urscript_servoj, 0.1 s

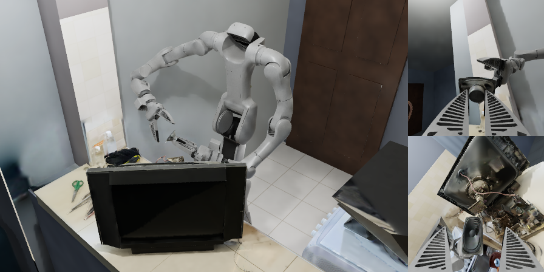R joints -93 -64 3 -111 99 -52 25, 445 -92 275, 32 90 -31, 44 -43 -79, 119. L joints 89 18 23 -67 -32 -55 -57, 429 -31 241, 41 -84 36, -85 -49 -17, 33. Camera 1511 1123 1347, -61 -55 -56, -67 74 0
servoj([-1.6285, -1.1112, 0.0461, -1.9290, 1.7255, -0.9049, 0.4372]) # right
rq_move(2) # right
servoj([1.5524, 0.3170, 0.4049, -1.1702, -0.5648, -0.9543, -0.9930]) # left
rq_move(185) # left

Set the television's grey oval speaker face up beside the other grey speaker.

servoj([1.5392, 0.3318, 0.4097, -1.2243, -0.4919, -0.9132, -0.9499]) # left
rq_move(207) # left
